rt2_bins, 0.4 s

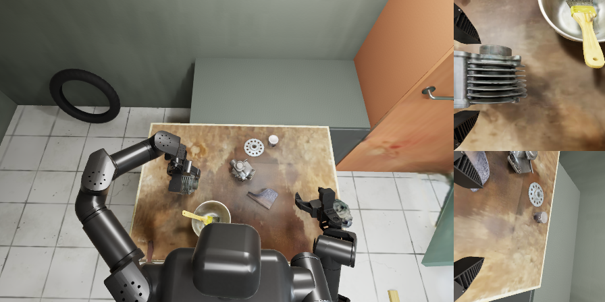R 368 -341 146, 79 20 -58, 25 -97 0, 94. L 431 195 95, 0 0 -100, 9 100 0, 94. Camera 23 3 1242, 43 0 -90, 2 -100 1

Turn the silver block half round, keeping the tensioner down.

0 128 128 128 128 128 128 0 129 128 148 128 128 128 0
